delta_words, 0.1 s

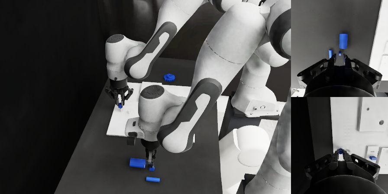R -118 818 940, 0 100 0, 99 0 -11, 15. L 22 815 609, 0 100 0, 11 0 99, 26. Camera 880, 0 64 77, 100 0 0

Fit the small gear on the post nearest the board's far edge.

R right 1 down 8 near 1 tipaway 0 close 15 L right 0 close 1
